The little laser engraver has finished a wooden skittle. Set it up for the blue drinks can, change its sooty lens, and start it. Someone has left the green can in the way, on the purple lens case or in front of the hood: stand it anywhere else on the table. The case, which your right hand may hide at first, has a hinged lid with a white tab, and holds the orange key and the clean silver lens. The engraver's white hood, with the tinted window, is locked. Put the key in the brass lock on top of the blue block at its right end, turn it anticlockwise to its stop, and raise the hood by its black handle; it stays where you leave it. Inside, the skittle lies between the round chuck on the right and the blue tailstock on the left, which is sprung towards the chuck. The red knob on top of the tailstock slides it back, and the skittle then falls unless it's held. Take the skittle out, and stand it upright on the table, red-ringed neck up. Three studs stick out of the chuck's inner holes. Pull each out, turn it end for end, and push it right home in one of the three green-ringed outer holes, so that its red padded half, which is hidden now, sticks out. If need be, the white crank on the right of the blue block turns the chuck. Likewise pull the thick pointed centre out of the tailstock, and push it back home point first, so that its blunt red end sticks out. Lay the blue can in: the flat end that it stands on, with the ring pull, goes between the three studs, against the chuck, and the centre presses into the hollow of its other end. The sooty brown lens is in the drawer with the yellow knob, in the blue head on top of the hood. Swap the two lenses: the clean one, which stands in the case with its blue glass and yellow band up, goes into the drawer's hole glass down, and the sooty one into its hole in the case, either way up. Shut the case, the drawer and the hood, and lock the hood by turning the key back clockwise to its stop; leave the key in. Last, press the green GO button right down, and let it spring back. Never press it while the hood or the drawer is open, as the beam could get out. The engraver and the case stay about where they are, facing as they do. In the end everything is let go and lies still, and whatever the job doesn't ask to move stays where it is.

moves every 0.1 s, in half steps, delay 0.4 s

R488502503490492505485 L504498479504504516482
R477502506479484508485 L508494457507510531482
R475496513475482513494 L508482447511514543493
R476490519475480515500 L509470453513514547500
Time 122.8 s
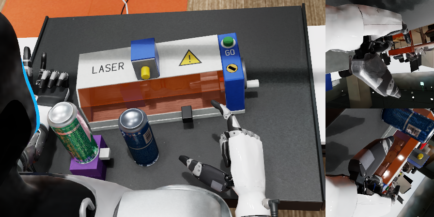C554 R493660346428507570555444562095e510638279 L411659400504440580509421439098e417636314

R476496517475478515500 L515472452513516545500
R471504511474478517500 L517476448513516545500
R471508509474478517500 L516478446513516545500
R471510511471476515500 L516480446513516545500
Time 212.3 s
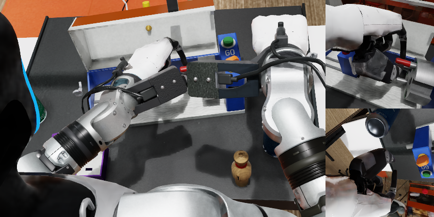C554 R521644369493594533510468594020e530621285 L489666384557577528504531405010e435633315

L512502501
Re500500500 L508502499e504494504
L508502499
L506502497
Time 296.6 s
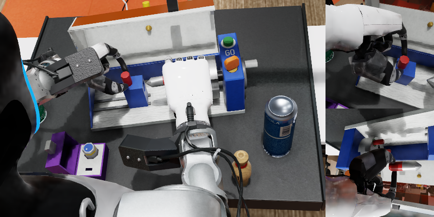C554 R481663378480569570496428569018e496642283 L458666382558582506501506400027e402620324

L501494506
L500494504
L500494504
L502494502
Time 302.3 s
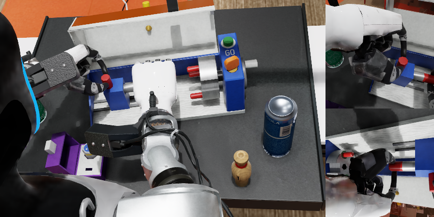C554 R465673384479580557496442581018e491640295 L448665382558581507501508400017e395619320

R494500501
R490498499502500502490
R494500501e500498504 Le500500500
R490500501
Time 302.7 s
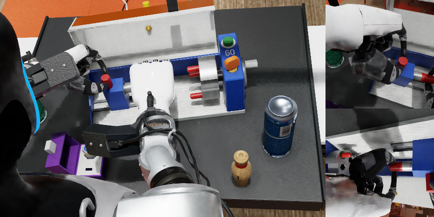C554 R463673384478580556496442581018e490640296 L448665382558581507501508400017e395619320

R490500501
Re498498502 Le500500500
R494500501
Re500498504 Le500500500
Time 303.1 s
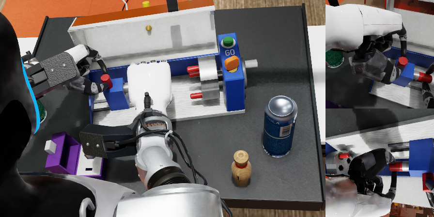C554 R462674384478580556497442581018e490639296 L448665382558581507501508400017e395619320

R494500501
R492498501
Re500498504 Le500500500
R494500501
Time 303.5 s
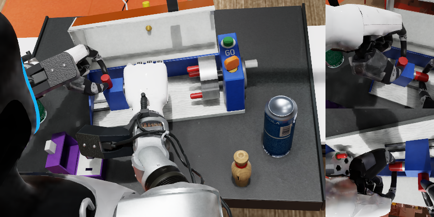C554 R461674384477579556497442581018e490639297 L448665382558581507501508400017e395619320

R494500501e501498506 Le500500500
R494500501
R492500501
R494500501
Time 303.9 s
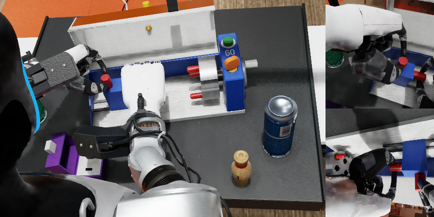C554 R459674384477580556497442581018e489639298 L448665382558581507501508400017e395619320

R496500500
R496498500
R496498500
R496498500
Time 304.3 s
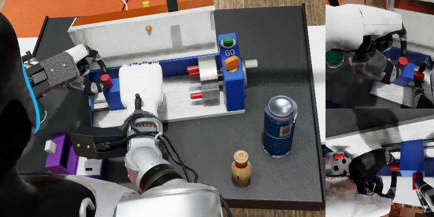C554 R459674384478579557498441581018e489639298 L448665382558581507501508400017e395619320

R496498500
R496498500
R496498500
R496498500500498500540
R496498500500498500540
R496498500500500500540
R506504499500502498533
R510504499500502498523
R510504499500502498510
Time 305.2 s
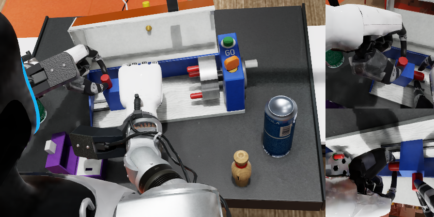C554 R457673384477579557496441581044e489639298 L448665382558581507501508400017e395619320

R506504499
R504504500
R504502498
hold
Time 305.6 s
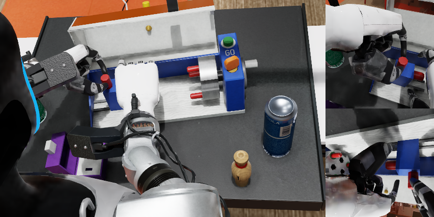C554 R457673384477579557496441581073e489639299 L448665382558581507501508400017e395619320

hold
R509480487
R519464474500502502500
R535442466503504510500
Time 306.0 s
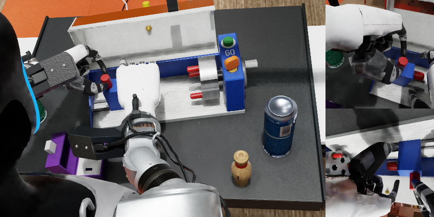C554 R458674384478579557496441581073e489639298 L448665382558581507501508400017e395619320

R547434467504506516500
R563428465505506524500
R577424464507508527500
R586420461508510533500
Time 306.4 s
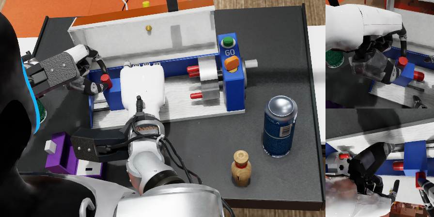C554 R462670379478580556498442581073e494640293 L448665382558581507501508400017e395619320

R592418460506510536500
R583426465506510534500
R573436470507510529500
R567446471507508527500
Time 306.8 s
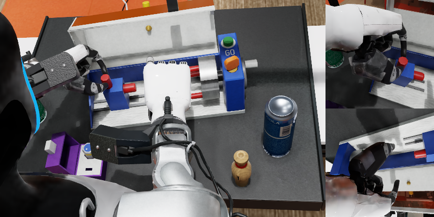C554 R475660372471575559511441580073e503640283 L448665382558581507501508400017e395619320

R552462480504506520500
R552462478504508520500
R562464473505510524500
R573464466505512528500
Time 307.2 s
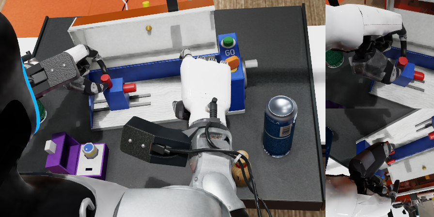C554 R489650366462568562526443578073e509638273 L448665382558581507501508400017e395619320

R552470478506508519500
R556470478506510521500
R565474471505512526500
R569474467505514526500
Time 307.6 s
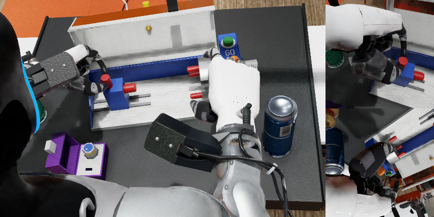C554 R498646361457562565538447576073e512636266 L448665382558581507501508400017e395619320

R573480466505516530500
R578486462504518534500
R565490469503514528500
R563500465505514530500
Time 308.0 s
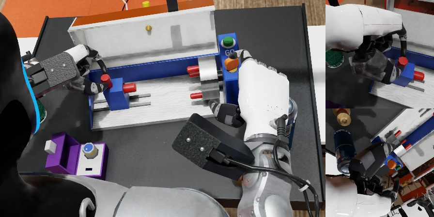C554 R507642356453554570550451572073e512633260 L448665382558581507501508400017e395619320

R568512459506518534500
R555512466503514528500
R551520466505516528500
R552534460505516532500
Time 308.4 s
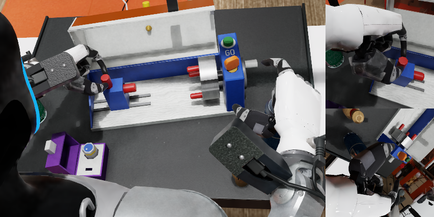C554 R517641351450544574563459566073e511631256 L448665382558581507501508400017e395619320

R547530465503516526500
R544538463503516526500
R542548461505516528500
R542552461505516528500
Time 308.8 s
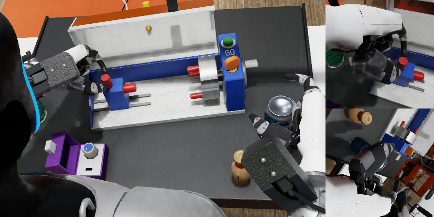C554 R524646346449533579575471560073e508632254 L448665382558581507501508400017e395619320

R539550466505516524500
R535546468502514522500
R533544470502514520500
R531536473502514518500
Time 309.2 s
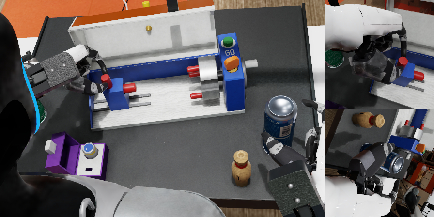C554 R529655341450524583583484554073e506633255 L448665382558581507501508400017e395619320

R528524477503512512500
R523516488503510508500
R518512496501508506500
R514510499501508506500
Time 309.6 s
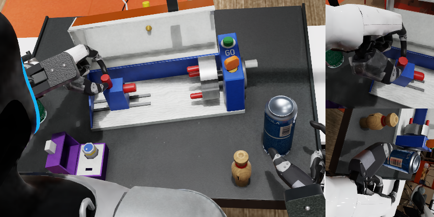C554 R531663338452517586587494549073e505635258 L448665382558581507501508400017e395619320

R512510499501508506500
R512514499501508506500
R510512501500508504500
R510512499500506504500
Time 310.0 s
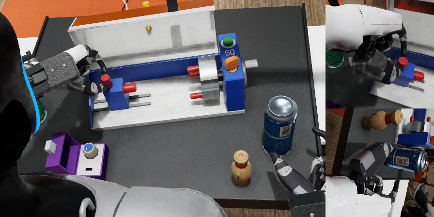C554 R532665339453514587588497548073e504637261 L448665382558581507501508400017e395619320

R510508495
R509506491
R509502491
R509500491
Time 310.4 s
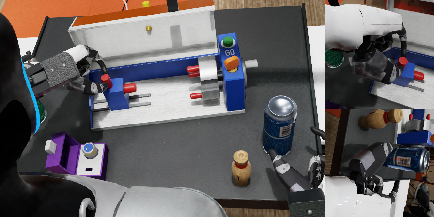C554 R532667341455511589589499545073e504638263 L448665382558581507501508400017e395619320

R511502491
R511500491
R511500491
R509498493
R508498495
R506498497
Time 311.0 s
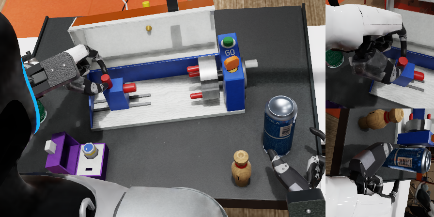C554 R531668340455511589589500545073e504638263 L448665382558581507501508400017e395619320

hold
hold
hold
hold
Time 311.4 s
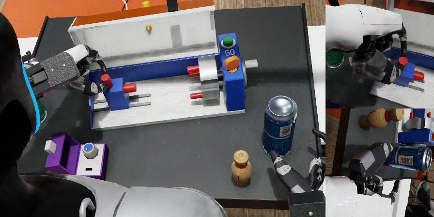C554 R532668340456511589590500544073e504638263 L448665382558581507501508400017e395619320

R494502515
R485504532
R485504528
R477506531
R479504530
R477504535
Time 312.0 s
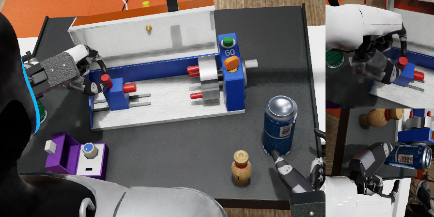C554 R533668341458511590590500543074e504638264 L448665382558581507501508400017e395619320

R480504522
R482504520498498500500
R482502520
R480502524
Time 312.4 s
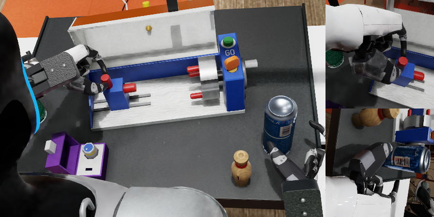C554 R531669346457511590590500543074e503639266 L448665382558581507501508400017e395619320

R480500524
R480500524
R482502522
R484500516
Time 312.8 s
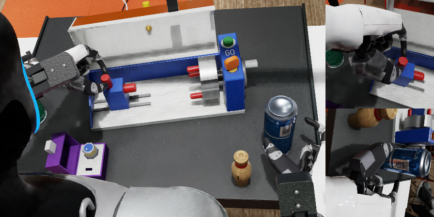C554 R530669348458513590591500543074e503639267 L448665382558581507501508400017e395619320

R487500511
R487502507
R487502507
R487500507
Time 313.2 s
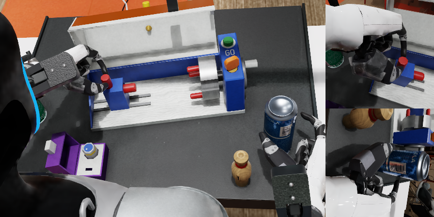C554 R529669350458512590590500543074e503640268 L448665382558581507501508400017e395619320

R487500507
R491498507
R495498507
R496498504
hold
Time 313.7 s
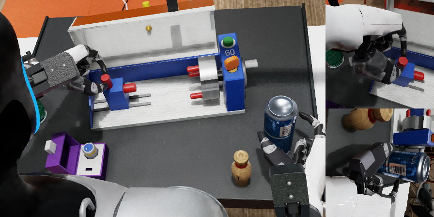C554 R528670350457513589590500543074e502640269 L448665382558581507501508400017e395619320

hold
hold
R500500500500502500460
R500500500500500500460
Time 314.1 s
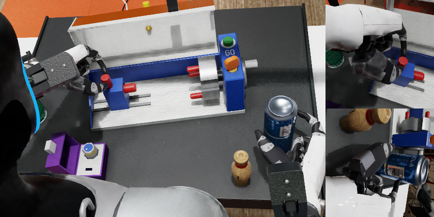C554 R527669351457512589590500544074e502640269 L448665382558581507501508400017e395619320

R500500498500500500460
R500502498500500500460
R502500498500500500460
R500502498500500500460
hold
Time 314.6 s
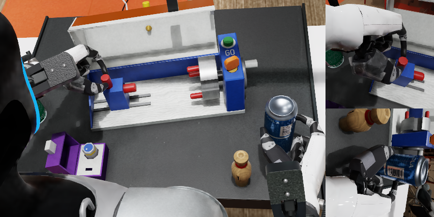C554 R527669351457512589590500543051e502640269 L448665382558581507501508400017e395619320

hold
hold
hold
hold
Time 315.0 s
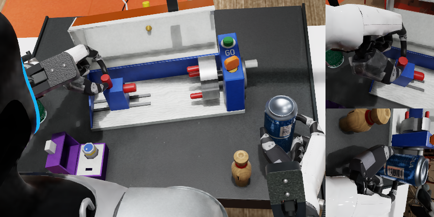C554 R527669351457512589590500543051e502640269 L448665382558581507501508400017e395619320

hold
R492478503498498496490
R485456506493496493490
R466438518490492483490
R447422532491488475490
R453428531495490476490
R451434529493490475490
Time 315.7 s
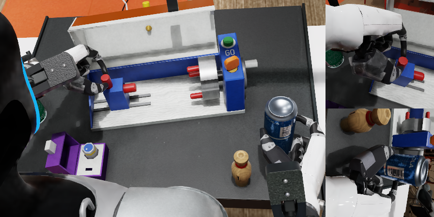C554 R527669350457517588590501544051e502640267 L448665382558581507501508400017e395619320

R449436530491490473490
R452442525493490475490
R450442525493490471490
R441442528492488467490
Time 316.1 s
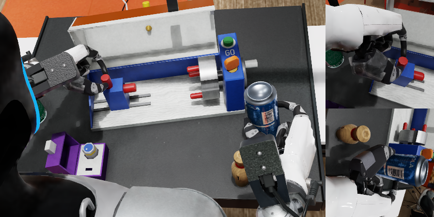C554 R519660354454529584587495550051e501638262 L448665382558581507501508400017e395619320

R452448525497490474490
R450454521499490472490
R444462520496488466490
R430462523498484458490 L490500501
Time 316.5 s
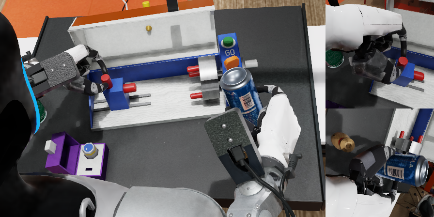C554 R510654358454544577581487557051e502638263 L448665382558581507501508400017e395619320

R430468519501486456490 L480502500
R433482515503486455490 L474502501
R435490513507486455490 L470502501
R437496515509486455490 L468502501
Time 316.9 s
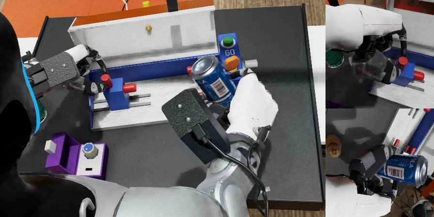C554 R499650361456557570573476565051e504639269 L448665382558581507501509400017e395619320

R439500514509486455490 L468500501
R446498518509486455490 L468500501
R446498520509484455490 L468502501
R450498525505486455490 L476500503
